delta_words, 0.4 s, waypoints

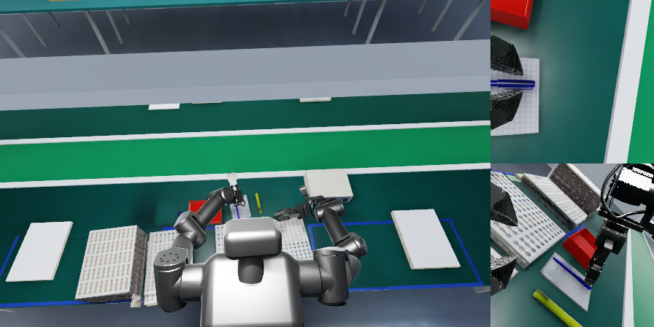R 131 1314 535, -92 39 -5, 24 67 70, 39. L -90 1400 674, -8 94 34, 98 1 20, 20. Camera 1427, -2 83 56, 100 2 0

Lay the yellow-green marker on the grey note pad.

R left 23 down 4 away 30 tipaway 28 ccw 31 tipright 15 open 1 L left 45 up 66 near 45 tipright 1 open 20
